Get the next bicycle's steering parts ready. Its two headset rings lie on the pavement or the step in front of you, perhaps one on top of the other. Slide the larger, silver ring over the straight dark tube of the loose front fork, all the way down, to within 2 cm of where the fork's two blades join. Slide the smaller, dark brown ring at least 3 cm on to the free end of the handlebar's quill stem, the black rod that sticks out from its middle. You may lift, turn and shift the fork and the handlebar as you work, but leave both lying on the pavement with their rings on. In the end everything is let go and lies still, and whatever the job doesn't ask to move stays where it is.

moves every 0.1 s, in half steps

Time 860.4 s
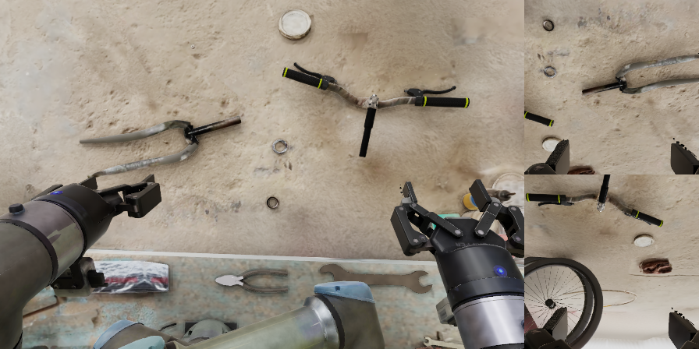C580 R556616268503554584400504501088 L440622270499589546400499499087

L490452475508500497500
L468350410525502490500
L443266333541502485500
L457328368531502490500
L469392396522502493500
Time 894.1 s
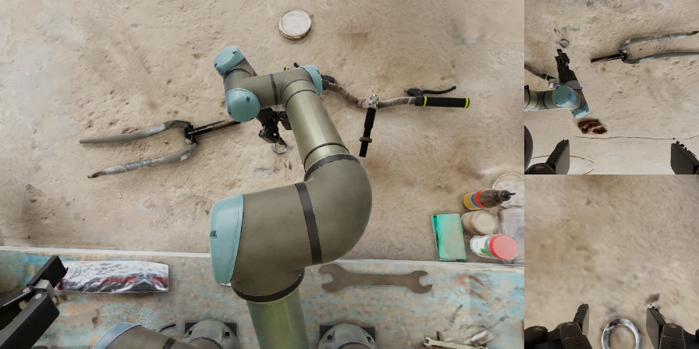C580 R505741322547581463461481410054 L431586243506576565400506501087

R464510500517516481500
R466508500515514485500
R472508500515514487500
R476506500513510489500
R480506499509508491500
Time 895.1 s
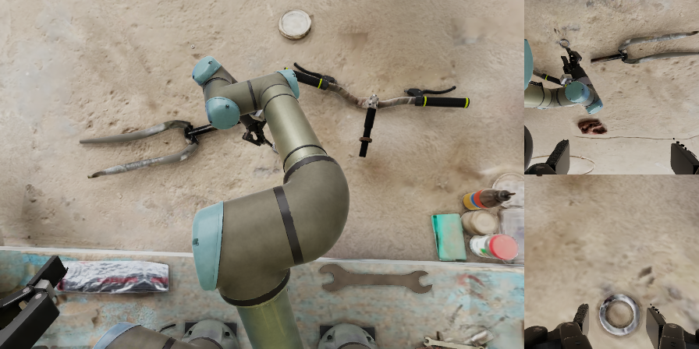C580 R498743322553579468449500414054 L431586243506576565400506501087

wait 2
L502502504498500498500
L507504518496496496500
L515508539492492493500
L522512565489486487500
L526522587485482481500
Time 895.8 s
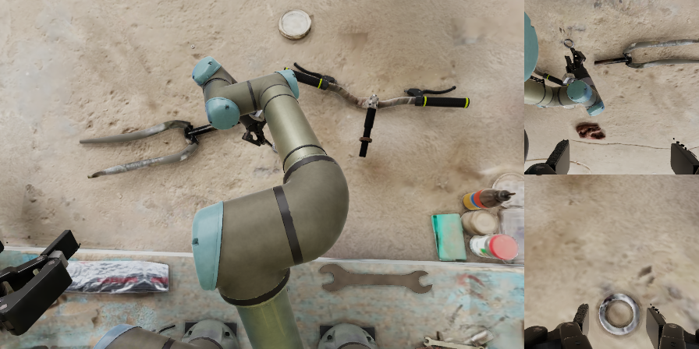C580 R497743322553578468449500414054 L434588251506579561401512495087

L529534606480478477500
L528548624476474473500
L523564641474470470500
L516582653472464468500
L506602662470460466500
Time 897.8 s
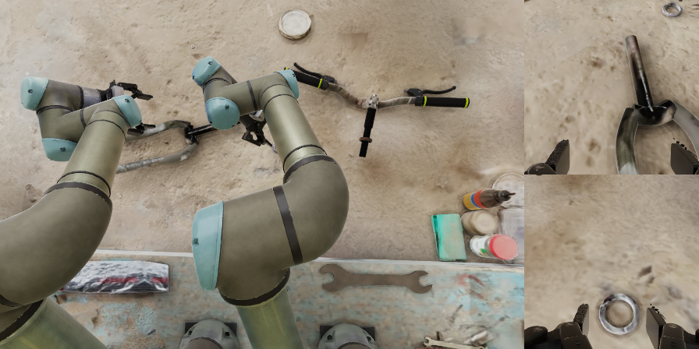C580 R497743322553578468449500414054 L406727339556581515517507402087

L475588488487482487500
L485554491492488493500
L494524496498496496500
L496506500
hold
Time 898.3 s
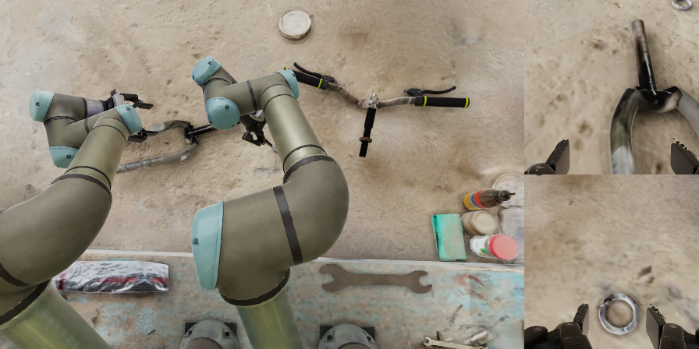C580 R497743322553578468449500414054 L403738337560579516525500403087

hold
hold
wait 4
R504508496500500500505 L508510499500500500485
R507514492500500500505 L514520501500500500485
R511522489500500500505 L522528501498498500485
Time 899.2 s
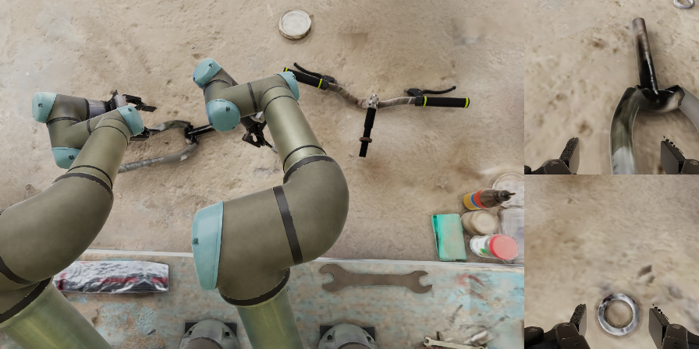C580 R498745321553579468449500414058 L404740337560579516525500403073

R513522489 L522528501
R513520491 L520528501
R513520489500500500505 L520528501500500500491
R513522489500500500505 L520528501500500500492
R515524489500500500505 L522528501500500500492
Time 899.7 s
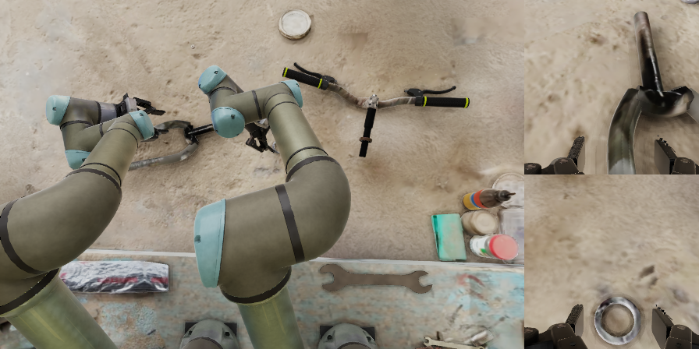C580 R500749319553579469449501414063 L408746338560579516526500403063

R515522489 L522528501
R513520491 L522526501
R509520491 L516524501
R508522495 L510524501
R508520495 L506520500
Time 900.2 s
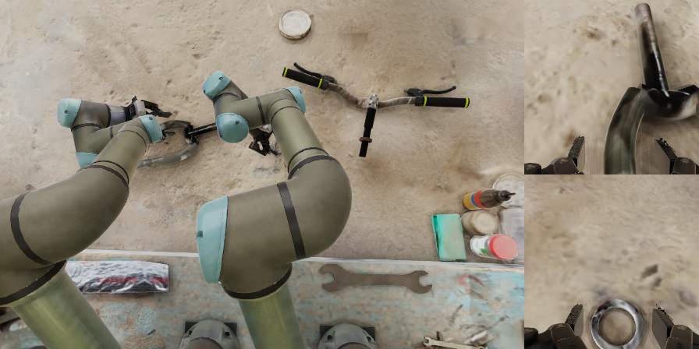C580 R502754318553579469449501414064 L411752338560579516526500403063

R506516498 L504516502
R504510498 L502508502
R502508498 L502506502
R502504500498500500460 L502502500500500500460
R502502500498500500460 L502502500500500500460
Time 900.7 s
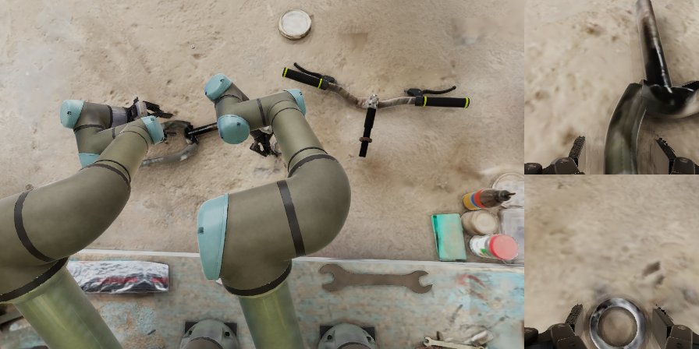C580 R503756317553579469449500414056 L411754338560579516526500403055

R502500500500500500460 L502500500500500500460
R502500500500500500460 L502500500500500500460
R502500500500500500460 L502500500500500500468
R502500500500500500460 L502500500500500500469
L502500500500500500469
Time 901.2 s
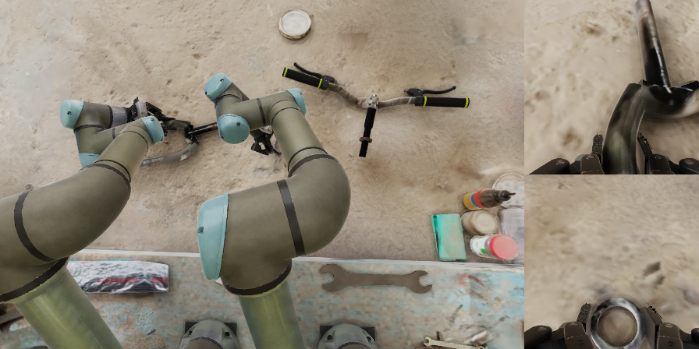C580 R503756317553579469449500414049 L411754338560579516526500403032

L502500500500500500469
hold
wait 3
R502472500 L502486498516500503490
R502444500 L502470496534502504490
R502422500 L503458492546502505490
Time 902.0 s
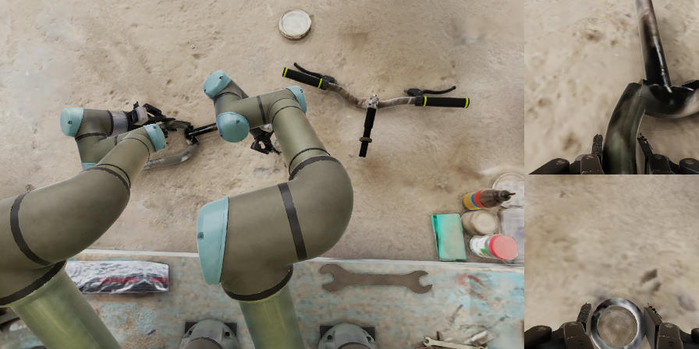C580 R503750317553579469449500414049 L412752337558577525526512404032

R500424500 L501452492546502505490
R500426500 L501452488547500507490
R500428500 L501454486547500507490
R500452500 L501470490530500504490
R500478502 L500486496512500501490
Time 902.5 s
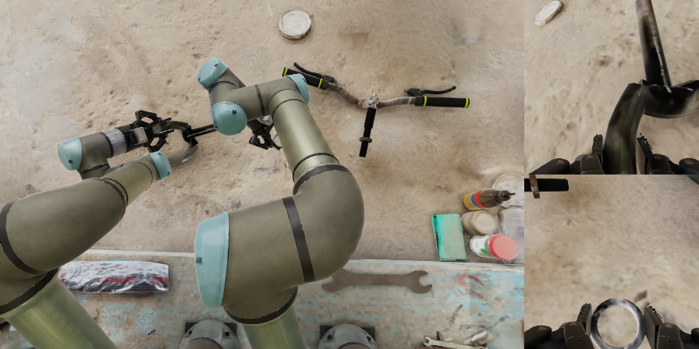C580 R503737317553579468449500414049 L412743335556568548524542412032

R500496502
R500496502
R500496502
R500496502
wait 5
R498502498498500504490
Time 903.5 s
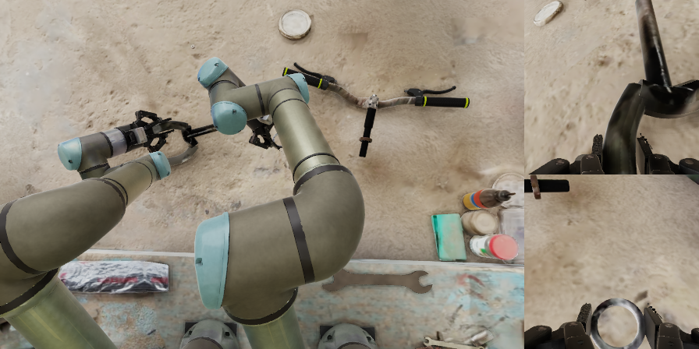C580 R503736317553579469449500414049 L412743335556568548524542412032

R494508496495500510490
R486516495487498521490
R478524493482496533490
R468530494481494543490
R460534497479492553490
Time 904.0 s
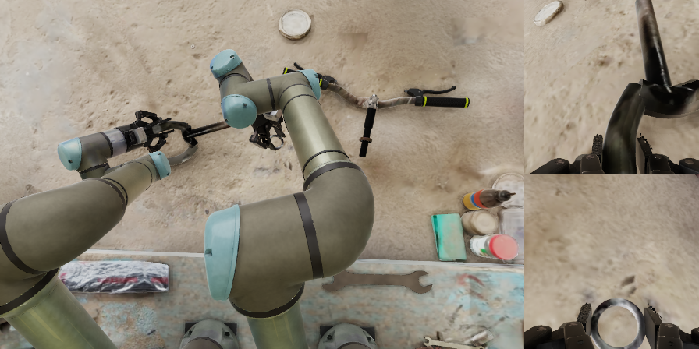C580 R498740317535585461454480414049 L412743335556568548524542412032

R452530503482490561490
R447524511484486569490
R441516520491486575490
R438506532497484576490
R441494542505484578490
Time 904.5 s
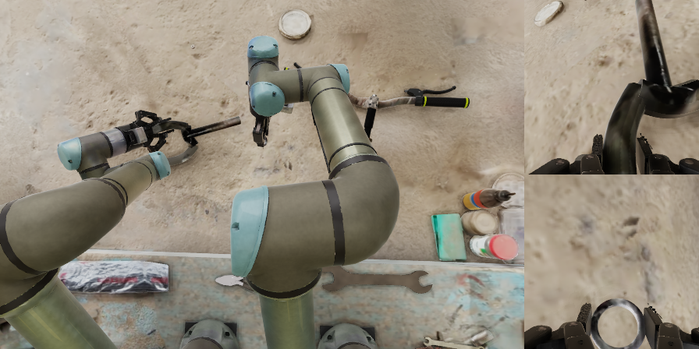C580 R486743321490589456483455413049 L412743335556568548524542412032

R443482550513484575490
R451474555519486573490
R458468559522488567490
R468464560524490561490
R474464556525492552490
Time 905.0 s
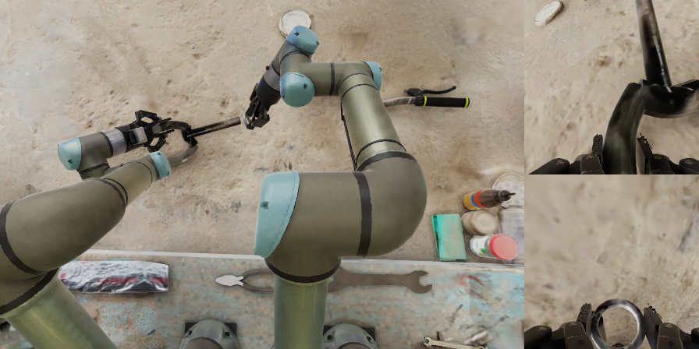C580 R476735334449579466514469406049 L412743335556568548524542412032

R483468549523494543490
R488476537518496531490
R493486522511498517490
R497496508505498508490
hold
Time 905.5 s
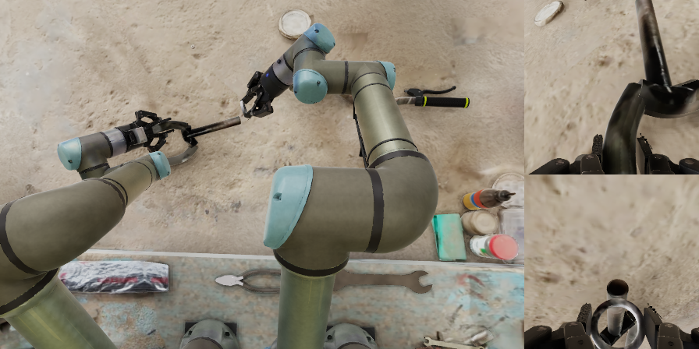C580 R474730341436572473522483404049 L412743335556568548524542412032

hold
R500506498
R500506498
R500504500
hold
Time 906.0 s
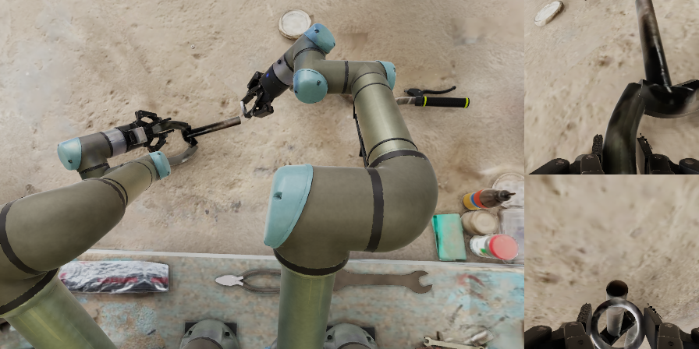C580 R474731341436571473522483404049 L412743335556568548524542412032

hold
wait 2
R498526494
R491574485
R489594479
R491562483
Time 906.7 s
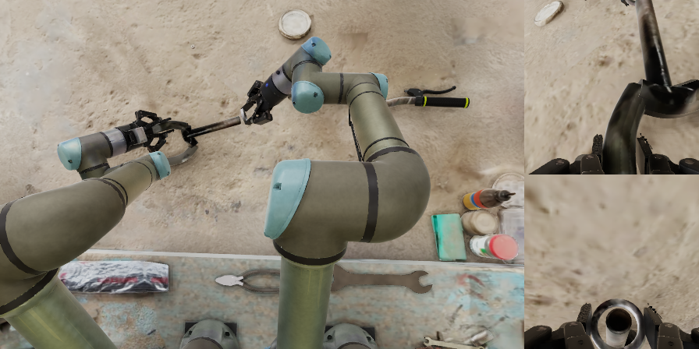C580 R473742338435571473522483404049 L412743335556568548524542412032

R495520492
hold
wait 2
R490500497
R484502495
R480502493
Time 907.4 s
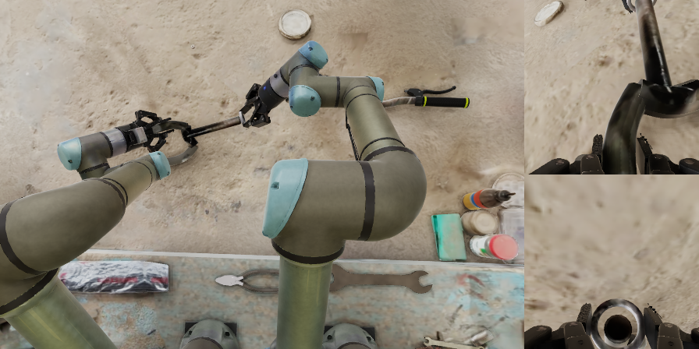C580 R471743338436571473522483404049 L412743335556568548524542412032

R484502495
R484502493
R482502495
R475502492
R469502492
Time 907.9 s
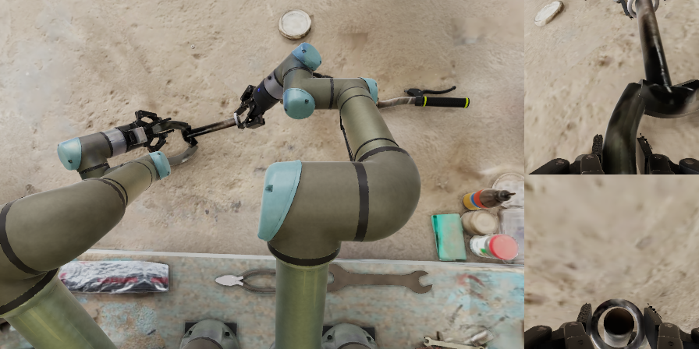C580 R467744337436571473522483404049 L412743335556568548524542412032

R467504490
R467502492
R467504490
R471502492
R471504492
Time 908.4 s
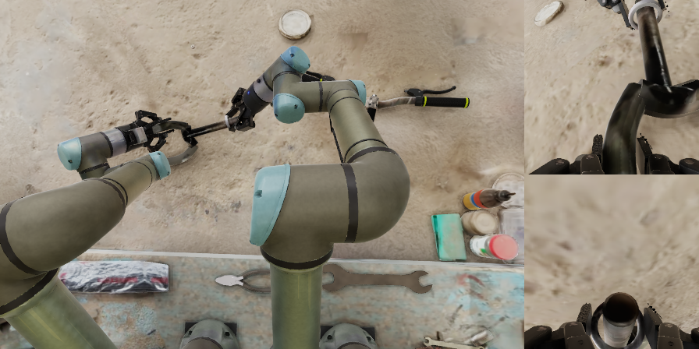C580 R460744335436571473522483404049 L412743335556568548524542412032

R471504492
R467504490
R467504490
R467504490
R471504492
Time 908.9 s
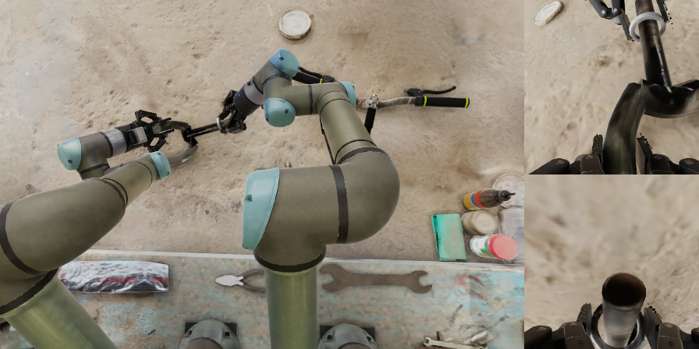C580 R453745333436571473522483404049 L412743335556568548524542412032

R471504490
R471504492
R467504490
R467504490
R467502492
